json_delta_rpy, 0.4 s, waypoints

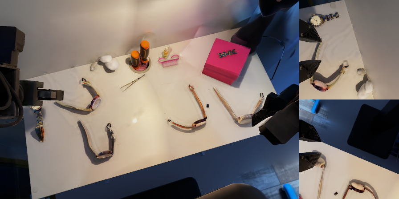R 224 -310 89, -4 10 -99, 93 38 0, 22. L 455 209 93, 29 -16 -94, -33 -94 6, 36. Camera 163 13 698, 33 -9 -94, -27 -96 0

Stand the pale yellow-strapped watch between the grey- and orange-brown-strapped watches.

{"right": {"position": {"x": 0.3, "y": -0.2, "z": 0.3}, "rotation": {"roll": 0.0, "pitch": 0.0, "yaw": 0.1}}, "left": {"position": {"x": -18.3, "y": -75.0, "z": -13.1}, "rotation": {"roll": -3.1, "pitch": -8.0, "yaw": -22.0}, "grip": 0.32}}
